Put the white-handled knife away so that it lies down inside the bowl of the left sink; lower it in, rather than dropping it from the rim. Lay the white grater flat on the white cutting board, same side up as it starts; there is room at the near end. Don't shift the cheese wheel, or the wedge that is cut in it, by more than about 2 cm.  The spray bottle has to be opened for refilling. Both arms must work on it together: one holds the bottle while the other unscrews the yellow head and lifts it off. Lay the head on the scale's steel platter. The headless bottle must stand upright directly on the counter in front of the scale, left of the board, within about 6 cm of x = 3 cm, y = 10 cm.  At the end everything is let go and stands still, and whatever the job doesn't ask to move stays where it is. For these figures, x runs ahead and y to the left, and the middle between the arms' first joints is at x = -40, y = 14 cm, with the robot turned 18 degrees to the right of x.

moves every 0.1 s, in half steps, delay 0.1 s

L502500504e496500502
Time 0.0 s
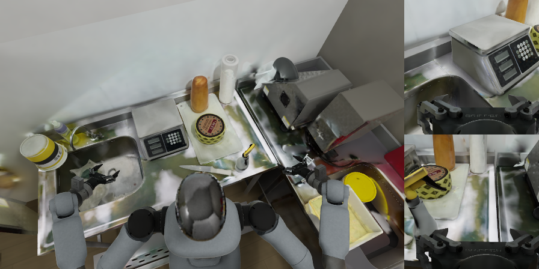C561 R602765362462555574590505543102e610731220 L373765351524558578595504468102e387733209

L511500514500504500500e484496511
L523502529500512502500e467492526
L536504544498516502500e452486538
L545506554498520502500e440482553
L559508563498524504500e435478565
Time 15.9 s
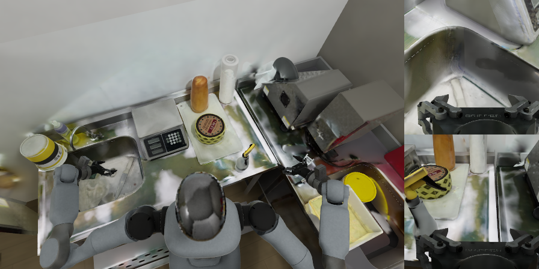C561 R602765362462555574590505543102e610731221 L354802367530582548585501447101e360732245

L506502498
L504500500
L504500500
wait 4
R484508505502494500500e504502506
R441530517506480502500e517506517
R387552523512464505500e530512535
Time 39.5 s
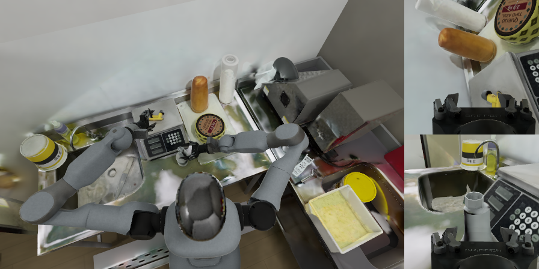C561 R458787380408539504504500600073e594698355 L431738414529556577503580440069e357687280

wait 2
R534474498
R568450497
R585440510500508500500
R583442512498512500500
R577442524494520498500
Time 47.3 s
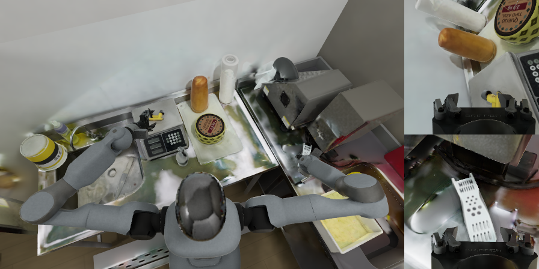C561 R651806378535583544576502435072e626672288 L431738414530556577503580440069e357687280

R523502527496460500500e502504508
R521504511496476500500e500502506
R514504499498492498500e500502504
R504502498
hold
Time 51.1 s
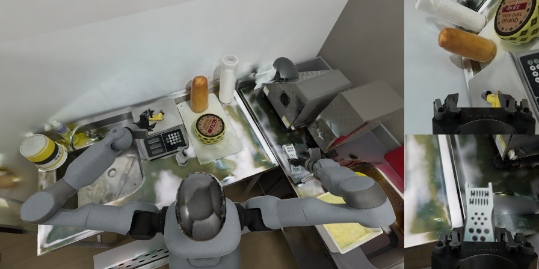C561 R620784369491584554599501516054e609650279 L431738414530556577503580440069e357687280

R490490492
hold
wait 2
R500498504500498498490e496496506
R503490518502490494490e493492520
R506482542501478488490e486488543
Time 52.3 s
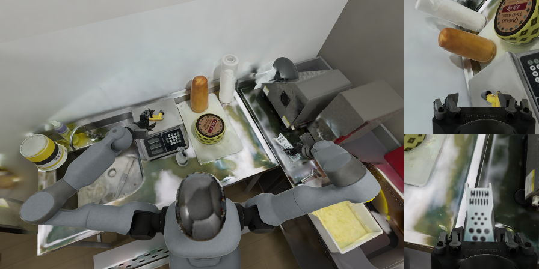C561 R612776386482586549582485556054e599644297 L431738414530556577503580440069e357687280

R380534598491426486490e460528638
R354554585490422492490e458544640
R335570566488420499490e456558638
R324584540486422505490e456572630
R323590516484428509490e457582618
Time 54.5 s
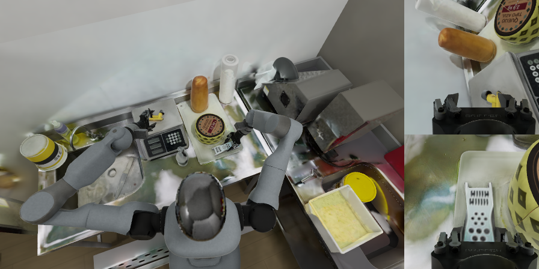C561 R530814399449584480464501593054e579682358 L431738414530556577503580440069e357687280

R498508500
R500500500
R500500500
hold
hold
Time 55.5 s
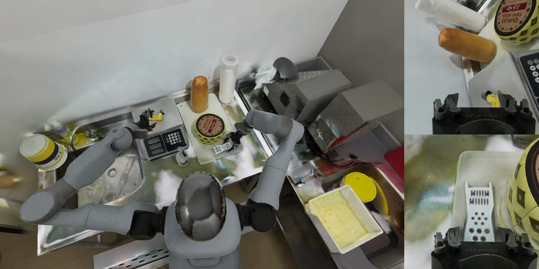C561 R530814399449584480464501593066e581683357 L431738414530556577503580440069e357687280

hold
hold
R512458503500500500515
R524418505500500500515
R540398508502502502510
R552406496
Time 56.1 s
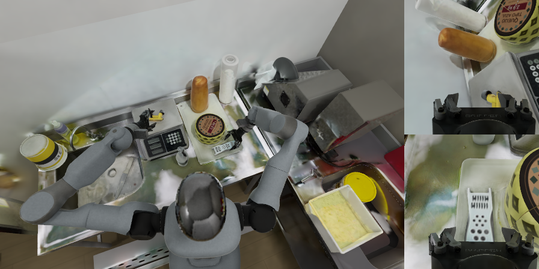C561 R534802400449584479463501593080e585677352 L431738414530556577503580440069e357687280

R560412489
R558410489e555462441
R558410489e555468439
R554408492
R532444497
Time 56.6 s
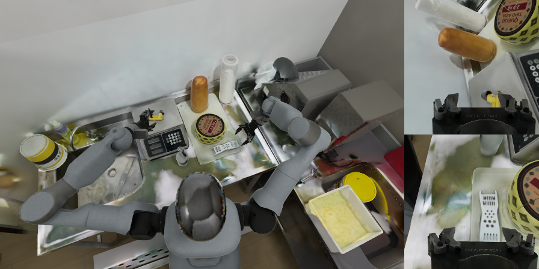C561 R548779396449583479463501593080e595667341 L431738414530556577503580440069e357687280

R512482501
hold
hold
hold
hold
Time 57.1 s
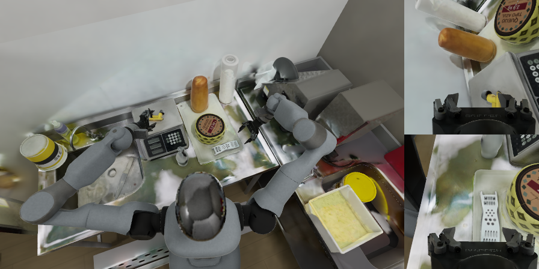C561 R550777396449583480464501593080e596665337 L431738414530556577503580440069e357687280

hold
hold
hold
hold
hold
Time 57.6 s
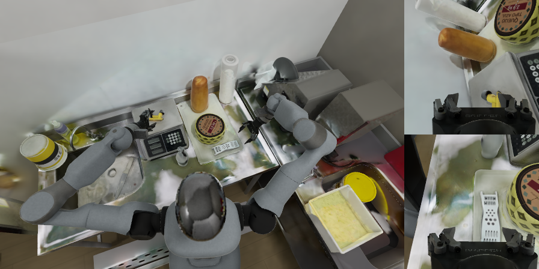C561 R550777396449583480464501593080e597665337 L431738414530556577503580440069e357687280

hold
hold
hold
hold
hold
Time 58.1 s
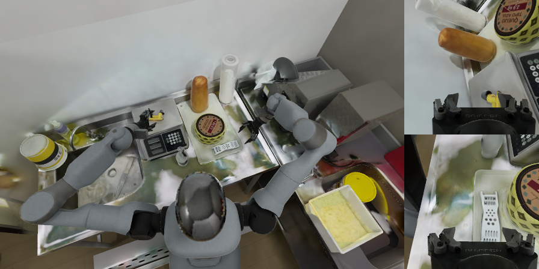C561 R550777396449583480464501593080e597665337 L431738414530556577503580440069e357687280

done
